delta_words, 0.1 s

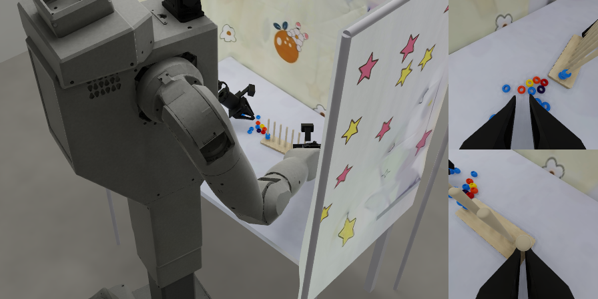R 289 1534 1598, -1 67 75, 100 1 1, 7. L 104 1517 1782, 74 67 1, 2 0 -100, 23. Base. Camera 1563, 0 69 72, 100 0 0

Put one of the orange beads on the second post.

R left 2 down 2 near 1 tipnear 1 close 4 L down 5 away 5 tipaway 0 open 1 B500500500
